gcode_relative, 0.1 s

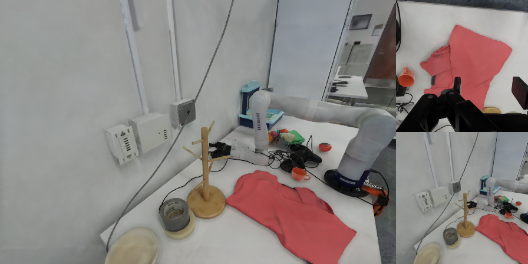R 358 -123 332, 19 18 -97, -29 95 12, 65. Camera 448 472 581, 70 -55 -45, -64 -77 -5

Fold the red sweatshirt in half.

G91 G1 X3.3 Y10.3 Z-21.3 A-1.2 B0.2 C5.3 S49.7
